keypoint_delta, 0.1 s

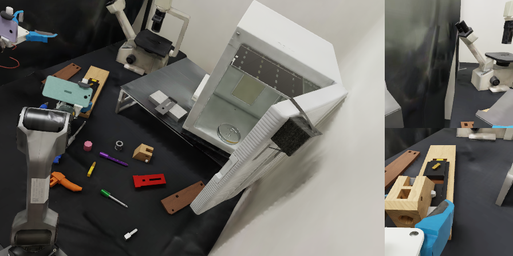R -188 809 843, 3 41 91, 100 0 -3, 83. L -392 633 1030, 35 -11 93, 93 -2 -36, 148. Camera 867, 26 66 71, 93 -37 0

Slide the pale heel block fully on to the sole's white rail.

R499504503496503498505503498 L500500500500500500500500500
